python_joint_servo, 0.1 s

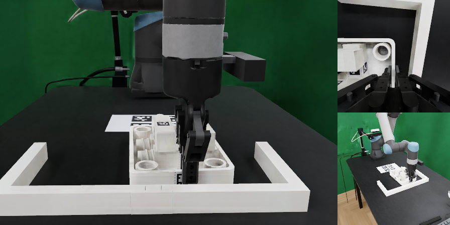R joints -192 -59 102 -132 -90 -102, 621 6 33, -1 1 -100, 100 0 -1, 7. Camera 1030 -74 232, -96 12 -27, 12 99 1
arm.servo_j([-3.351, -1.027, 1.773, -2.311, -1.568, -1.777])
arm.gripper.move(0.007)

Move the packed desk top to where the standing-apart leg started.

arm.servo_j([-3.352, -1.049, 1.764, -2.282, -1.568, -1.777])
arm.gripper.move(0.000)
